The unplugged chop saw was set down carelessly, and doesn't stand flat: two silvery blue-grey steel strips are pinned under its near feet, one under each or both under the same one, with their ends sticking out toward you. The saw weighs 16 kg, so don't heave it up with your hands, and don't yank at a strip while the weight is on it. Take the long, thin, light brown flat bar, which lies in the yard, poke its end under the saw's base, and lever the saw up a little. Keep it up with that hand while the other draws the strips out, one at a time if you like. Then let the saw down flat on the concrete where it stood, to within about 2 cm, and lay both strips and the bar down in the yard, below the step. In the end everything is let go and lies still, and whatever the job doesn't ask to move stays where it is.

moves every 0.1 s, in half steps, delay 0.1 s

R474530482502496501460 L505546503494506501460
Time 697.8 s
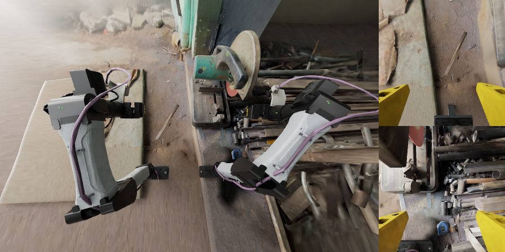C569 R592612312500589546600500500095 L440612312499587549600501502094

R449558465504492501460 L509590504488512504460
R426576449506490502469 L514626505482516505473
R420560455515486496489 L514626512485520507493
R419554469521486495494 L514616519492522509500
R419560476519484496500 L511614522494522508500
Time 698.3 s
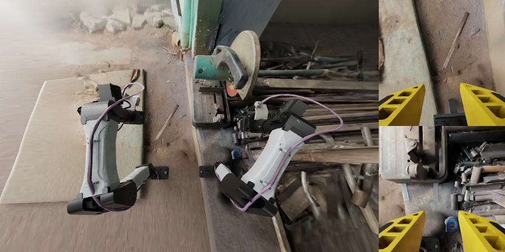C569 R581627301497590544600502503046 L442634310502594535600500495049

R415562486519486501500 L510616524494524508500
R412560490520488502500 L512622525493524507500
R408558500520490502500 L512628525488524506500
R406556503520494502500 L513630523488524506500
R408554510520498502500 L512630525488524506500
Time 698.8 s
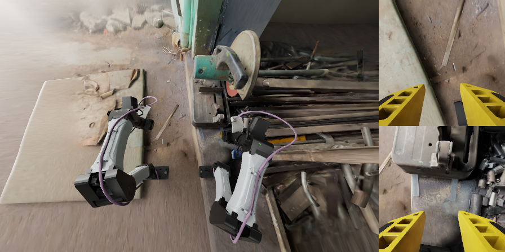C569 R561643295491586549599501517046 L445660311503597524598501482049

R410554514519502504500 L513630523488522506500
R413554518519506504500 L513632523488522506500
R413552520521510505500 L514632522488522506500
R425544524521514505500 L514634519488524506500
R437532527521518505500 L512634518488524506500
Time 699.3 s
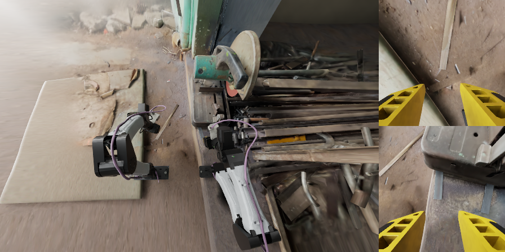C569 R538659292483583553595500530046 L447688313503599510595500469049

R459514532523520506500 L511620515489522505500
R467506531520520506500 L511606512491520506500
R486496527517518507500 L509578511494516505500
R494488523514514505500 L508558510495512504500
R502486518511510505500 L504530512499508502500
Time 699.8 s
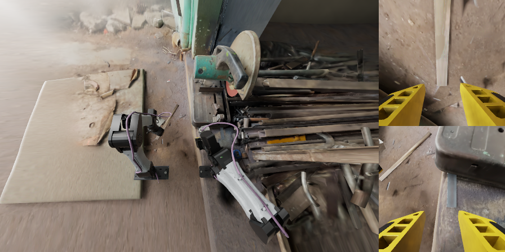C569 R530665294484580558596500527046 L449710314501600501591500458049

R501488513508508503500 L502512511
R500490510508504503500 L502504504
R500492510506504502500 L503504499
R500492507504502501500 L503504495
R499496504 L502504494494504501500
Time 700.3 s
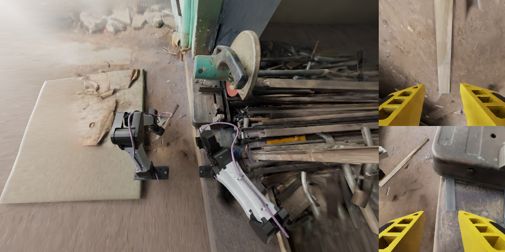C569 R530664295485578561597500524046 L449712316500600503590501457049

L503504492494504501500
L502504489494502501500
L502504489
L501502491
L499502494
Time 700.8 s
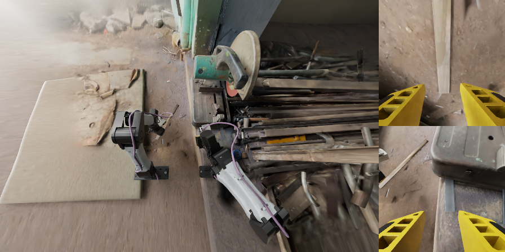C569 R530664296486578561597500523046 L450713316500600502590501455049

hold
hold
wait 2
L499518497
L499532494
L499542494
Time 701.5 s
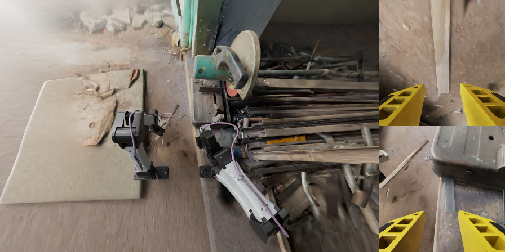C569 R530664296486578561597500523046 L450714315500600500589500455049

L498538496
L497530498
L497524501
L496516502
L497516501
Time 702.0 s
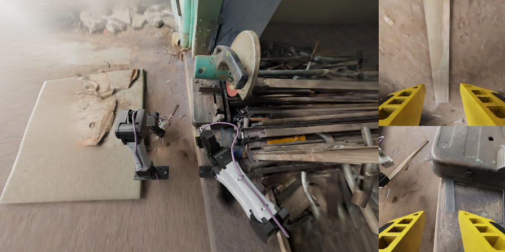C569 R530663296485577562597500523046 L450720314500600500589500455049

L497516501
L498520499
L497522498
L498514499
L497508501
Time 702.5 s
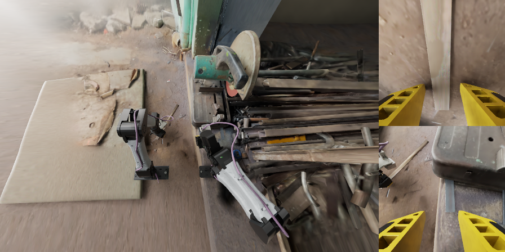C569 R530663296485577562597500523046 L450723314500600500589500455049

L498506499
L497506498
L497506498
L498506499
L499506497
L499506497
L497506498
L497506498
L497506498
L499506497
L499506497
L498504499500496500460
L498502499500494500460
L500502500500496500472
L499502502500496500480
